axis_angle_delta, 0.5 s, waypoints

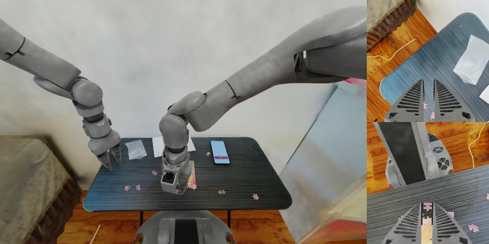R 198 37 15, -1 0 -100, 23 97 0, 25. L 286 305 60, 0 0 -100, 77 -64 0, 24. Base. Camera -112 23 576, 81 -2 -59, -1 -100 1

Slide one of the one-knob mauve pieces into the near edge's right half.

right position: -0.1 0.0 0.0; rotation: 0.08 -0.95 0.32 0.2; gripper: 1.5
left position: 0.0 0.0 0.0; gripper: 2.4
base: 0.0 0.0 0.0
